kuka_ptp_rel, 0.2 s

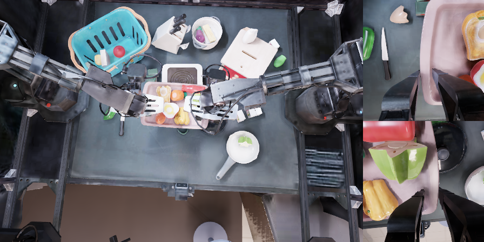R joints 11 11 3 0 75 108, -83 -65 132, 0 0 -100, -13 -99 0, 17. L joints -17 0 19 11 74 -113, -66 140 134, 20 0 -98, 4 -100 0, 17. Camera -243 5 866, 19 1 -98, 5 -100 0

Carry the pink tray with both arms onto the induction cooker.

R: PTP_REL {A1 -2.52, A2 -1.71, A3 2.36, A4 0.04, A5 -0.82, A6 -3.11}
R: GRIP(0.0)
L: PTP_REL {A1 2.49, A2 0.62, A3 -0.70, A4 0.20, A5 -0.22, A6 1.50}
L: GRIP(0.0)
